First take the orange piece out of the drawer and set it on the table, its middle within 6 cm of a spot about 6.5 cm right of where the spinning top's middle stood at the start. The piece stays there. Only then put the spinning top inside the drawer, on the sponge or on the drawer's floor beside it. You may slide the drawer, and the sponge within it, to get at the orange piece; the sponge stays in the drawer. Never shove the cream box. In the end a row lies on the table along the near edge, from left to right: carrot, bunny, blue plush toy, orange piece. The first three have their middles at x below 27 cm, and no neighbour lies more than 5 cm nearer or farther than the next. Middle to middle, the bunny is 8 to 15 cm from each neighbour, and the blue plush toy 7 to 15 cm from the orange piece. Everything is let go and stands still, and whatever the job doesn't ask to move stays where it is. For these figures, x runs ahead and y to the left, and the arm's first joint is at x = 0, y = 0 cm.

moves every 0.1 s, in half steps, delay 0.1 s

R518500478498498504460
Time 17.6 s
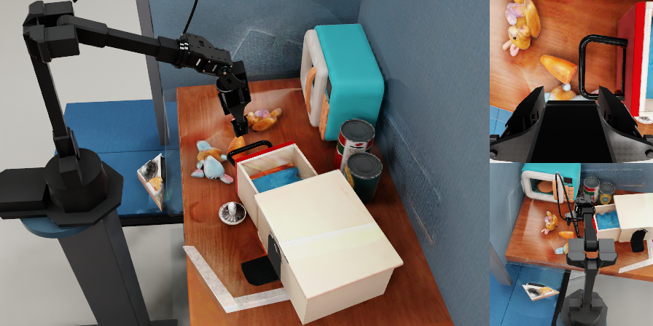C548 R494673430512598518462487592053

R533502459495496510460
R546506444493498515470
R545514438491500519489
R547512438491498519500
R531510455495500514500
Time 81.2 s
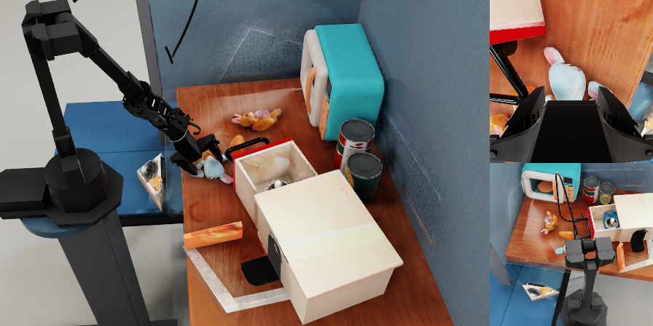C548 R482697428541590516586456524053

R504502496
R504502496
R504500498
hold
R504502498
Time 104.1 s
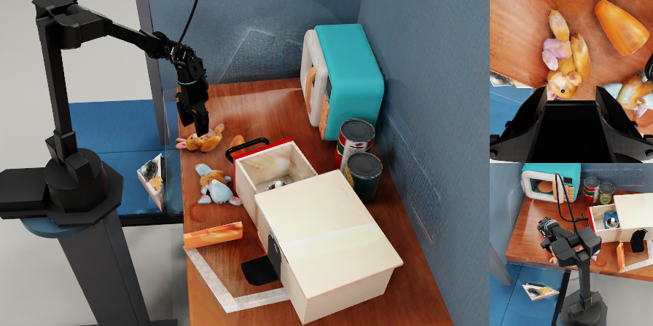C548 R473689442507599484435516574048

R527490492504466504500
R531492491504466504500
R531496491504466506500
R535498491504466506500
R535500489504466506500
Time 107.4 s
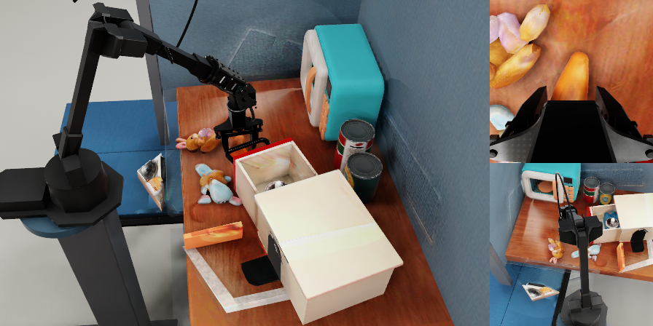C548 R498699436504600499402503478048

R494522496
R494520496
R498508498
R500500500
R500500500500500500495
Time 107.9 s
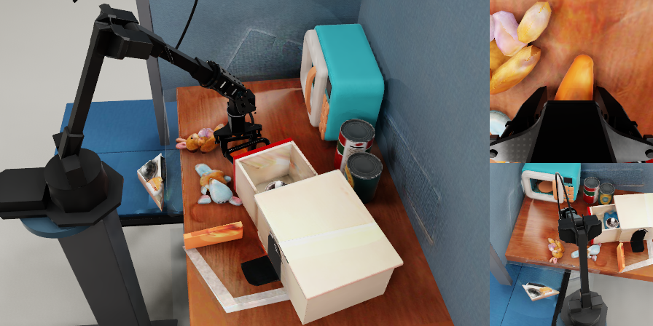C548 R498702436503600499402502478048

R500500500500500500495
R500502498500500500490
R500502500500500500490
R498502498500500500490
R500502498500500500490
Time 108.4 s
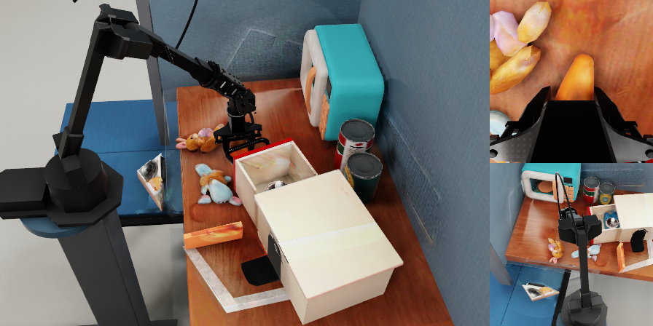C548 R498702436503600499402502478039

R500500498500500500490
R500500498500500500495
R500500500500500500495
R500500500500500500495
R500502498500500500505
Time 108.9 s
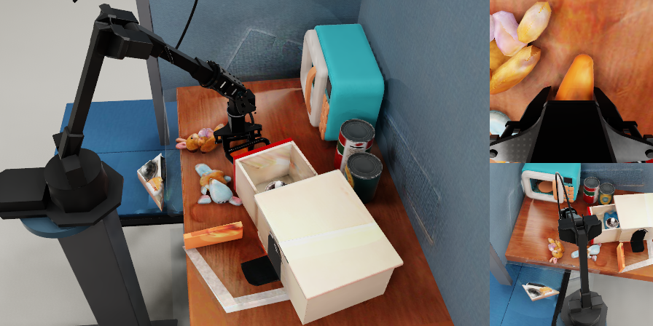C548 R497702436503600499402502478038

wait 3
R500478498
R500454500
R489434517
R481420536
R472442554
R464468571
R457484570
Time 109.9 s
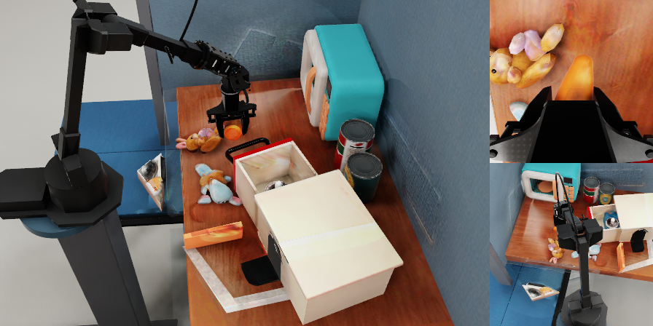C548 R493690441502600498402502480038

R457488570
R457492570
R457494570
R455508568
R455520566
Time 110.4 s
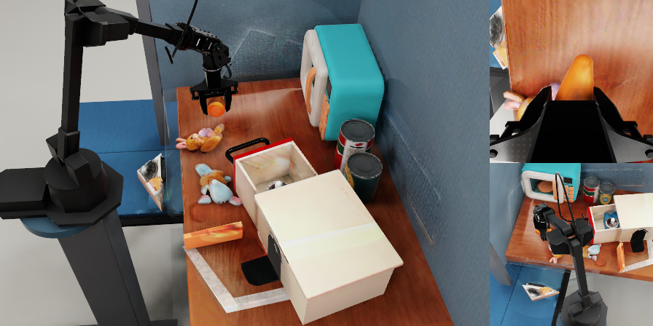C548 R484688457503600500402503480038

R457528560
R473540536
R487546517
R494544504
R496532500
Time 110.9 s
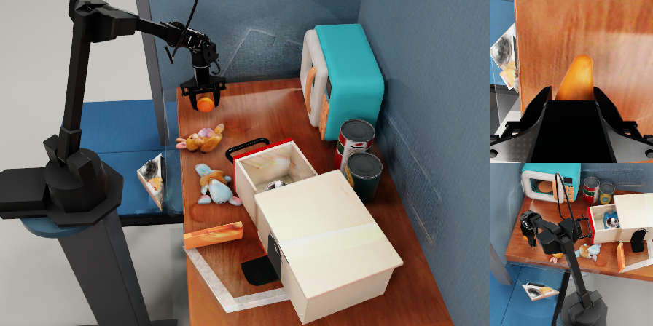C548 R478696466503600500403503478038

R492526501
R492524501498500502500
R490524499
R490522499
R490520499
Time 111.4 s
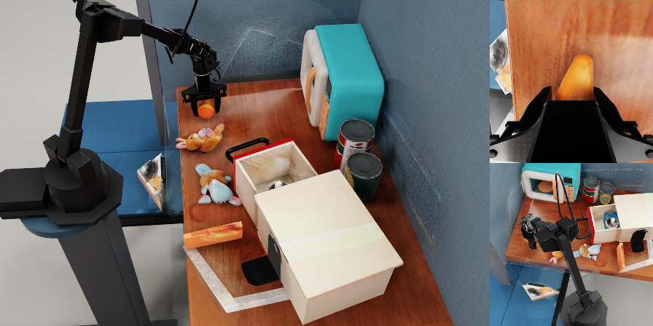C548 R478700466503600500403503478038

R492514499
R498504500
R502496502
R500498502498500500514
R500500500500502500514
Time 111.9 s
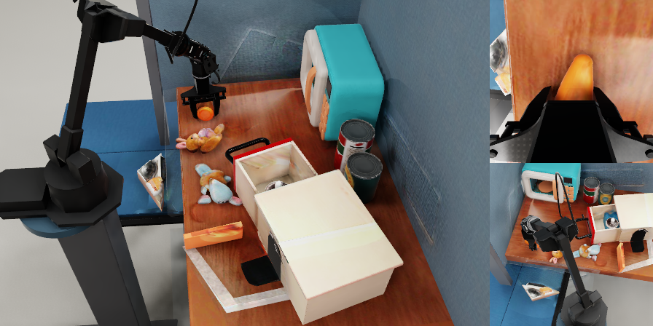C548 R478702466503600500403502478040

R500500502500502500509
R500502500
hold
hold
hold
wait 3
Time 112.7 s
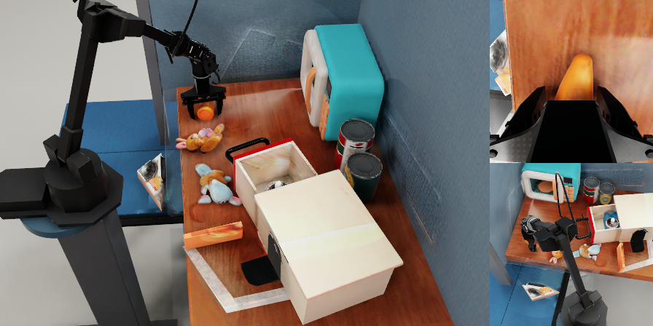C548 R478702466503600500402502478050

R498480500
R498458500
R500430502
R504406506
R503406508506500498500
R502414506
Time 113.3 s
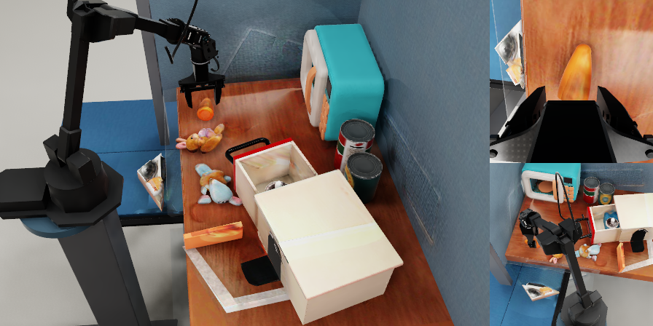C548 R477691466501600497402500479050

R502432504
R504444506504498496500
R502472502
R498492500
hold
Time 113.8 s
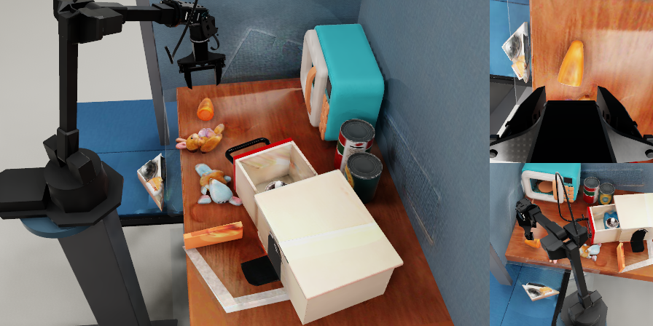C548 R478679466502600498402501479050

R498496500
R498496500
R498496498
R498496498
R498494500
